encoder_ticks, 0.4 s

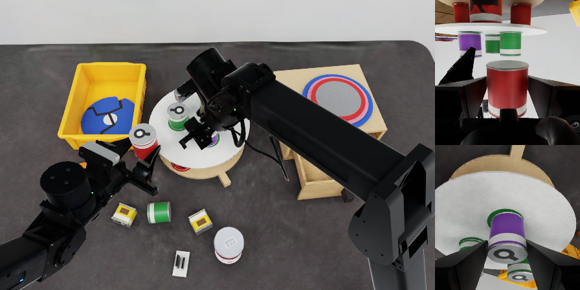R joints 39 122 112 -55 1 -1, 401 18 137, 31 26 -91, -64 77 0, 43. L joints -20 74 22 42 10 2, 349 139 165, 83 -51 -20, 52 85 0, 49. Camera 6 -3 734, 51 0 -86, -1 -100 -1
2494,3433,3325,1423,2062,2041,43,1815,2889,2296,2521,2166,2069,49

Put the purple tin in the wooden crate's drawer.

2476,3370,3269,1422,2067,2055,0,1723,3029,2345,2622,2067,2050,5
